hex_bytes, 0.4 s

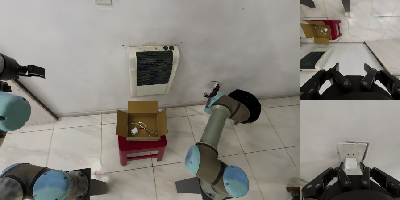R 768 1211 902, 45 0 89, 0 -100 0, 62. L -419 495 379, -4 88 47, -99 1 -11, 88. Camera 1617, 7 86 51, 100 -8 0

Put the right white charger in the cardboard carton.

7FB7FA8138168027EFC76800800800800800800000
